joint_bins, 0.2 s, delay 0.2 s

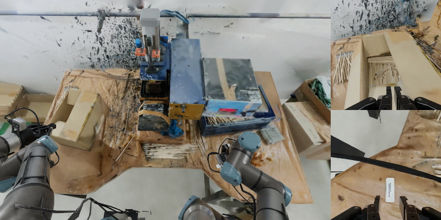R joints 57 -105 144 -128 -90 38, 320 -278 64, 0 0 -100, 94 33 0, 36. L joints 134 -80 119 -153 -132 -124, 424 582 198, 69 -27 -67, -36 -93 1, 8. Camera 77 16 996, 50 2 -87, 4 -100 0

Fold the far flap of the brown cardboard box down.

128 128 128 128 128 128 106 134 149 111 148 126 161 189
